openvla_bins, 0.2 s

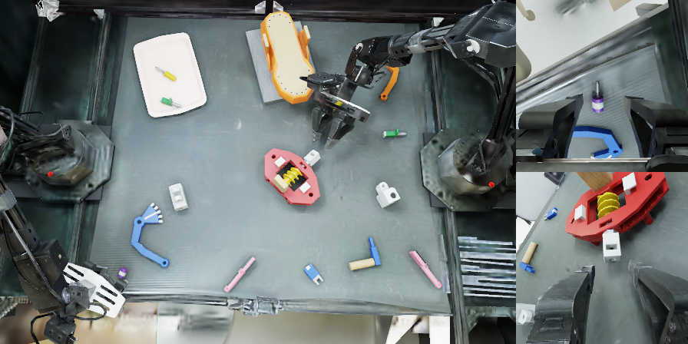R 150 -69 946, -44 88 18, -56 -42 71, 34. L -314 231 880, 7 13 99, -88 -46 12, 44. Camera 937, 1 -28 -96

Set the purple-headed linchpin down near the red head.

128 128 128 128 128 128 125 128 128 128 128 128 128 161
